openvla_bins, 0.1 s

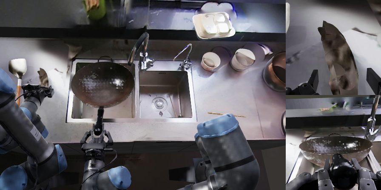R -199 143 957, -6 -74 67, 100 0 9, 36. L -570 -45 1226, -8 -49 87, 100 0 9, 75. Camera 1396, 8 -36 -93

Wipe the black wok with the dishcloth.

128 132 132 131 128 128 0 128 127 124 128 128 128 217
